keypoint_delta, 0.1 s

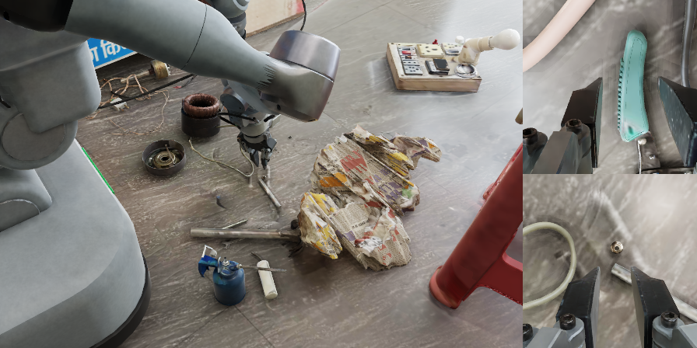R -6 951 953, 10 98 18, 87 0 -49, 20. L -76 984 1327, 3 100 8, -98 1 21, 33. Camera 1008, 0 72 70, 100 1 0

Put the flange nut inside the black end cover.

R500500500504500498496500502 L507463493496501493506500498
